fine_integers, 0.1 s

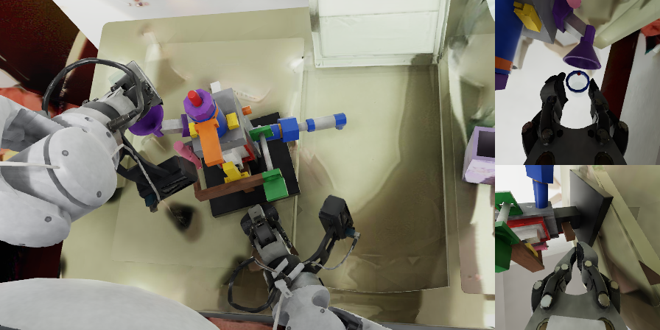R 301 -8 52, 80 51 -32, -27 -17 -95, 0. L 394 119 279, 72 14 -68, -41 88 -25, 39. Camera 105 -205 847, 31 25 -92, 11 -97 -23
30117,-806,5221,-17093,9493,-6744,0,39385,11906,27875,-6203,22342,-794,3869

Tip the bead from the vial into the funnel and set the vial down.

30124,-807,5223,-17092,9493,-6740,0,38666,11567,27669,-5599,21387,-412,0
